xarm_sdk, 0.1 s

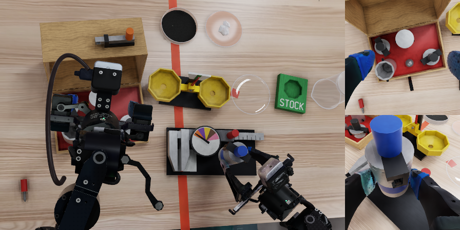R 231 -79 92, 73 57 -38, 62 -78 0, 40. L 319 179 161, 55 -6 -83, -11 -99 0, 90. Camera 152 207 873, 20 -20 -96, -4 -98 20
right.set_servo_cartesian([230.8, -78.6, 91.6, 179.3, -67.8, 38.9])
right.set_gripper_position(373)
left.set_servo_cartesian([318.9, 179.4, 160.8, 179.9, -33.5, -6.2])
left.set_gripper_position(844)

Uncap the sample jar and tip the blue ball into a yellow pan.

right.set_servo_cartesian([230.7, -78.8, 91.4, 179.3, -67.7, 38.9])
right.set_gripper_position(0)
left.set_servo_cartesian([310.8, 182.8, 158.6, 179.9, -34.0, -7.2])
left.set_gripper_position(850)
